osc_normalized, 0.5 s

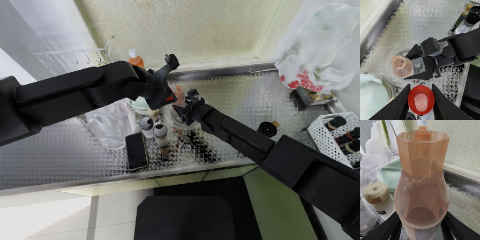R 591 29 117, 66 70 -26, 73 -69 0, 51. L 529 52 239, 30 -58 -76, -87 -49 2, 29. Base. Camera 218 25 639, 49 0 -87, 0 -100 0

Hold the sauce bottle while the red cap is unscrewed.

[0.101, -0.025, -0.290, -0.011, 0.003, -0.057, 0.81, 0.272, 0.351, -0.273, 0.274, 0.164, 0.113, 1.00, 0.000, 0.000, 0.001]
